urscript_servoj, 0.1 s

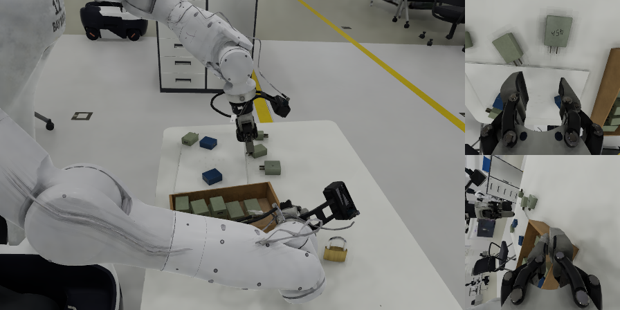R joints -34 -78 75 -32 -19 -39 62, 543 -87 72, 28 88 -39, 38 -48 -79, 0. L joints 2 -58 7 -76 -10 42 -50, 488 186 78, 18 1 -98, 1 -100 -1, 55. Camera 344 -656 612, 10 83 -55, 99 -12 0
servoj([-0.5862, -1.3647, 1.3117, -0.5653, -0.3374, -0.6863, 1.0792]) # right
rq_move(255) # right
servoj([0.0380, -1.0118, 0.1139, -1.3250, -0.1711, 0.7279, -0.8689]) # left
rq_move(139) # left

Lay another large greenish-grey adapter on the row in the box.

servoj([-0.5918, -1.3632, 1.3069, -0.5617, -0.3424, -0.6773, 1.0845]) # right
servoj([0.1021, -1.0228, -0.0162, -1.1886, -0.1912, 0.8479, -0.8844]) # left
